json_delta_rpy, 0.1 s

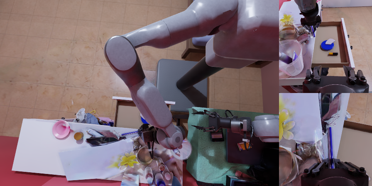R 459 -434 57, 11 -39 -91, -96 -27 0, 16. L 359 -156 157, -1 -72 -69, -100 2 0, 61. Camera 359 -438 879, -16 -1 -99, -9 100 0

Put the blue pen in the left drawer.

{"right": {"position": {"x": -0.1, "y": 0.0, "z": 0.3}, "rotation": {"roll": 0.0, "pitch": 0.2, "yaw": -0.1}, "grip": 0.00}, "left": {"grip": 0.69}}
